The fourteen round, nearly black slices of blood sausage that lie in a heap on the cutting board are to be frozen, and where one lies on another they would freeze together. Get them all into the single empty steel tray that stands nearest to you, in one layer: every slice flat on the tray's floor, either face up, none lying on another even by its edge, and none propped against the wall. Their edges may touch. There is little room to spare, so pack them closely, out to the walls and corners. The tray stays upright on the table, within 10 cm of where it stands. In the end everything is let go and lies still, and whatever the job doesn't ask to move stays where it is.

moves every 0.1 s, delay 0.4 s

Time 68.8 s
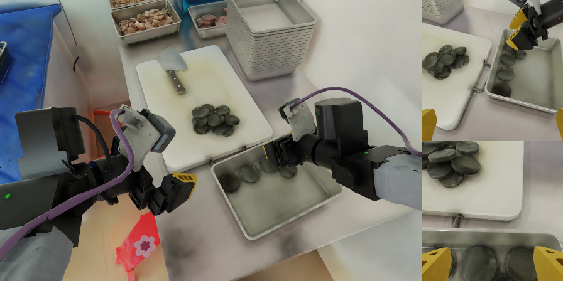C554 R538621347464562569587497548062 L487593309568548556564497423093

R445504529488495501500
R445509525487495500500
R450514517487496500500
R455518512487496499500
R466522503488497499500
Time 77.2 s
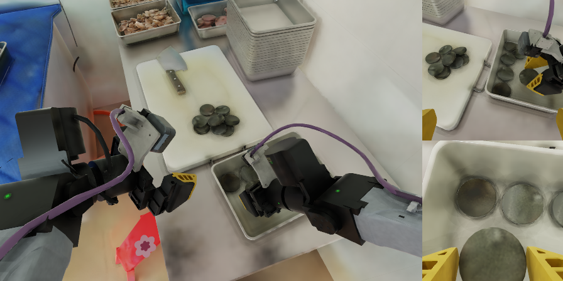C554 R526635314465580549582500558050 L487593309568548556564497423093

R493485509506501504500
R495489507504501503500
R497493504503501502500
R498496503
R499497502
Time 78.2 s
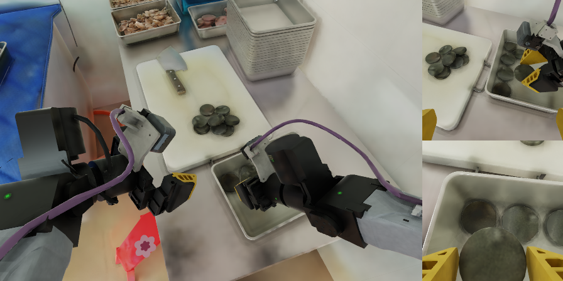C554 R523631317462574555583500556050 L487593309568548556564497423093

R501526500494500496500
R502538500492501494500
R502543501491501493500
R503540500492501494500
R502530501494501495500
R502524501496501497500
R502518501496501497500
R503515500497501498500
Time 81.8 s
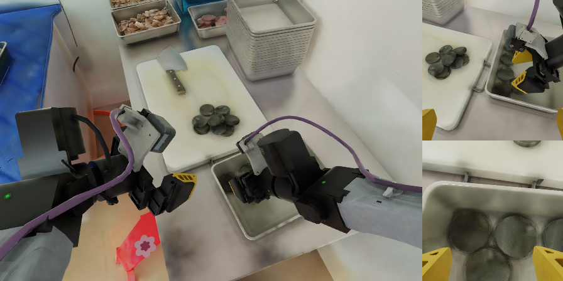C554 R520628326463572558585500553061 L487593309568548556564497423093

R470505540490493496500
R472509537491493496500
R473512535491493496500
R479517528491493496500
R482520523490493497500
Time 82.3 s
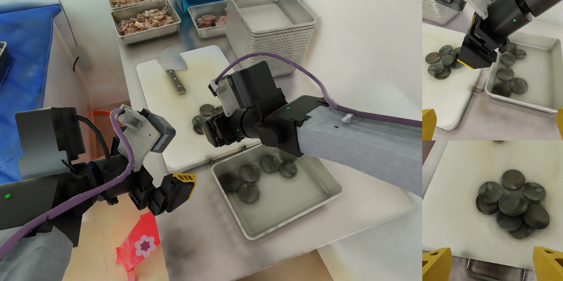C554 R505617352462572559584500555061 L487593309568548556564497423093

R489524513490493497500
R492525509491494497500
R497525500491495496500
R498522495492496497500
R500515492493496498500
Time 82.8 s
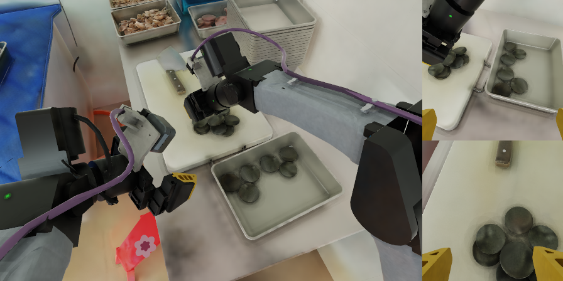C554 R495621368461575554581501558061 L487593309568548556564497423093

R500509493495496499500
R499505494496496500500
R499505495497497500500
R499505495497497500500
R499505495497497500500
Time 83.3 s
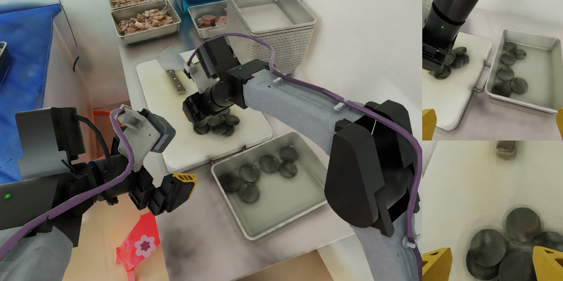C554 R494627369463579549581501559061 L487593309568548556564497423093

R500504496497497499500
R500504497497498499500
R500503498
hold
hold
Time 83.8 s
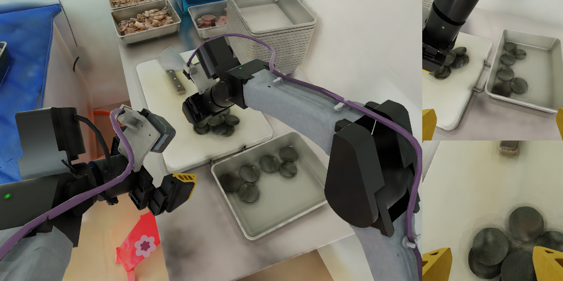C554 R494628368462580547579502561061 L487593309568548556564497423093

hold
hold
hold
R500498501
R500498501
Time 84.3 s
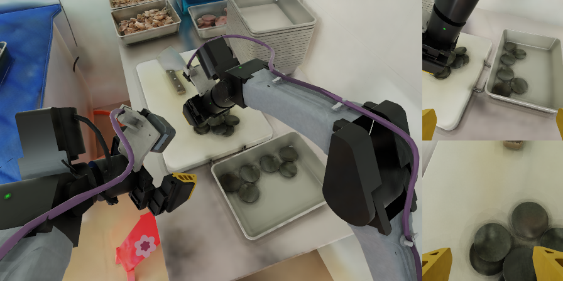C554 R494629367462581545579503562061 L487593309568548556564497423093

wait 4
R497505501501500500495
R493510501501499500495
R492517503
R491523505
R492523505501499500500
R493519505501500500500
R494514504
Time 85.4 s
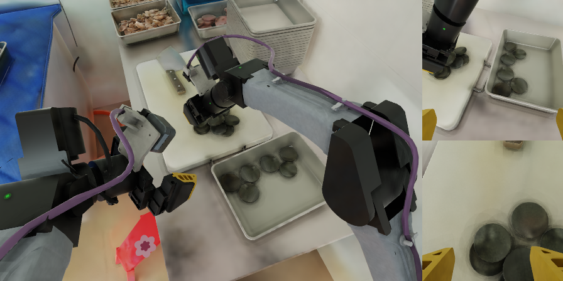C554 R494632368463582544579503562057 L487593309568548556564497423093

R494511503502500500500
R494507503
R495507503
R495506502
R495505502
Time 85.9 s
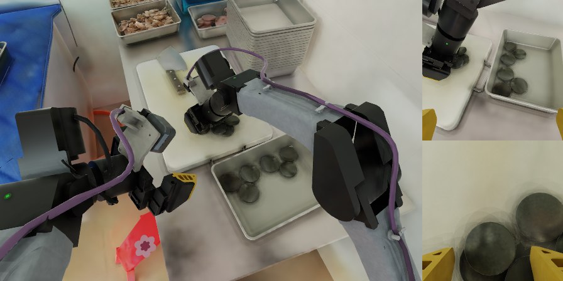C554 R494639368464583542579504561057 L487593309568548556564497423093

R495505501
R496505501
R496505501
R496505501
R496506500
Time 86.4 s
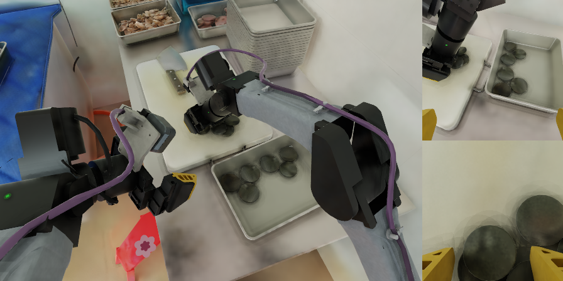C554 R494639368464583542579503562057 L487593309568548556564497423093

R497506498
R498506497
R500505497
R501503498
R502501500
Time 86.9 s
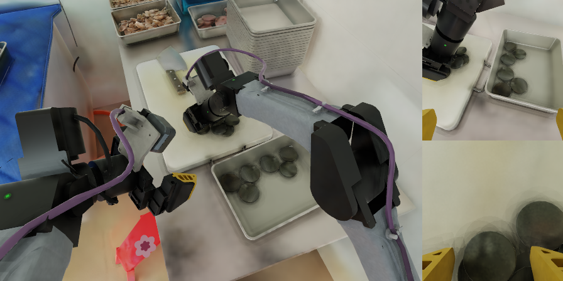C554 R492639369462582544579503562057 L487593309568548556564497423093

hold
hold
hold
R501499500499500500481
R501499500499500500481
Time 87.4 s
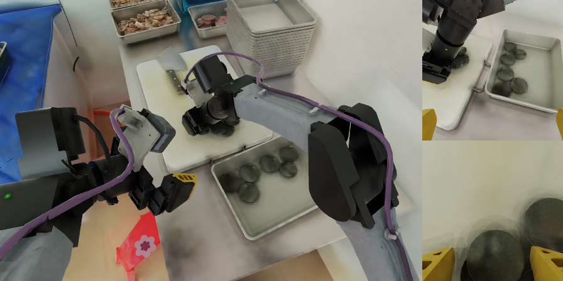C554 R492641368463582543578503562057 L487593309568548556564497423093

R500492501501500501490
R499484502502500501494
R499466503505500503494
R499448504507500505494
R512429496509501506504
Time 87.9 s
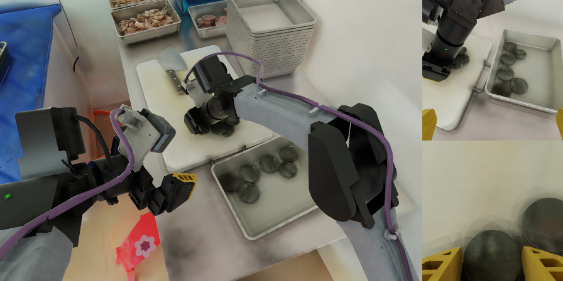C554 R492641368463582543578503562044 L487593309568548556564497423093

R526409489510502506500
R543406473509503505500
R554413465509503504500
R563440455505504501500
R562463451502503499500
R558482449501503499500
R555490447502502499500
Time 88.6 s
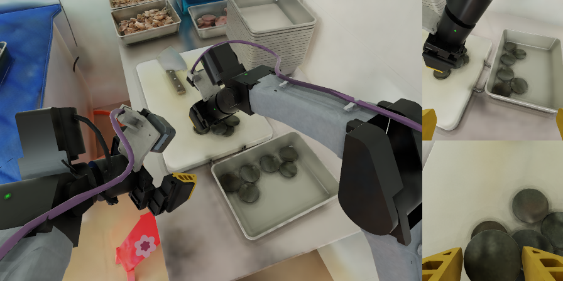C554 R501623360462580546579502561043 L487593309568548556564497423093

R550497449504502500500
R545499454507501502500
R532503469511501504500
R523506481513500505500
R511503494515500507500
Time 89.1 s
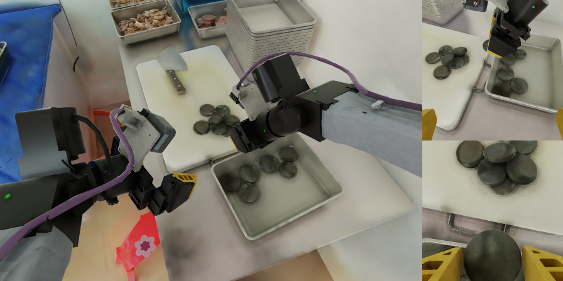C554 R526623336469585542582502556043 L487593309568548556564497423093

R506498501515499507500
R502489506515499507500
R500483509515499507500
R498479509513499507500
R498478508511499506500
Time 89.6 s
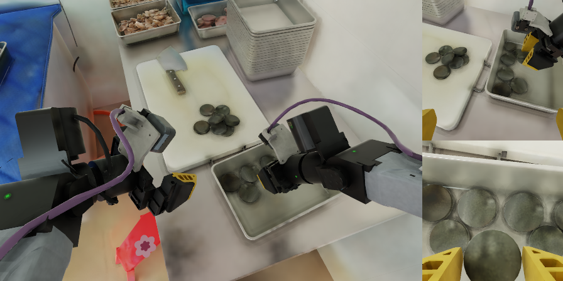C554 R538635322470584545583500555043 L487593309568548556564497423093

R498478507509499505500
R499479506507500504500
R500481504507500504500
R500481504506500504500
R500484503505500503500
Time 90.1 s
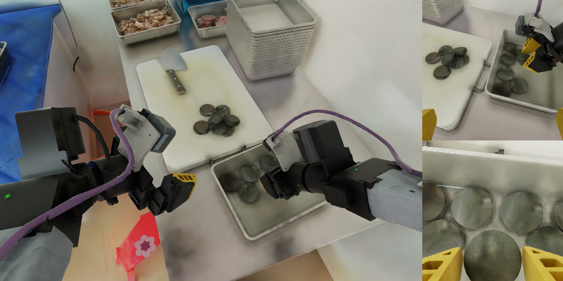C554 R538635324468580551583498555043 L487593309568548556564497423093

R499490502503499502500
R498497500
hold
hold
hold
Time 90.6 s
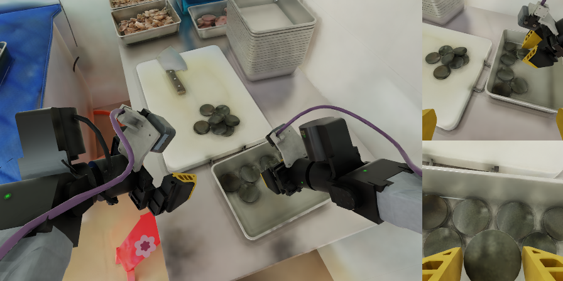C554 R538631325466576556584497555043 L487593309568548556564497423093

hold
hold
hold
hold
R499507500498500499500
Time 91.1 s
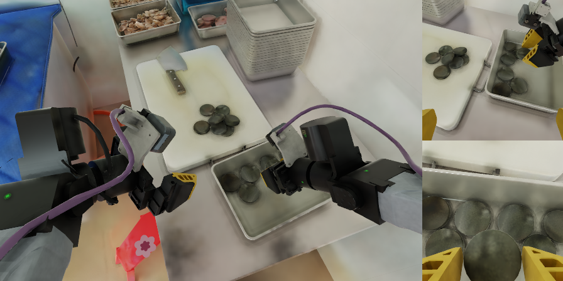C554 R538631325465576555583498555043 L487593309568548556564497423093

R498514499497499498500
R497526499494499497500
R497538499491499495500
R499543498490499495500
R499539499492500495500
R499527500495500497500
R499522500496500497500
R499517498496500498500
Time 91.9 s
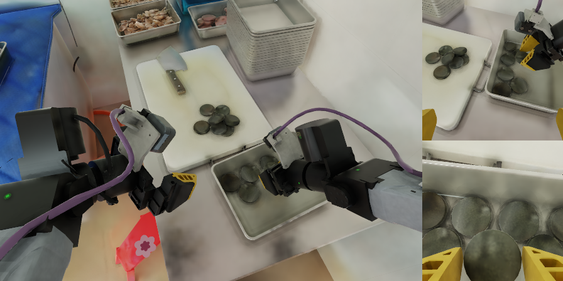C554 R538638325467580550583499556043 L487593309568548556564497423093

R500515498497500498500
R500513497497500498500
R500513497497500498500
R501513496496500498500
R501514495496500497500
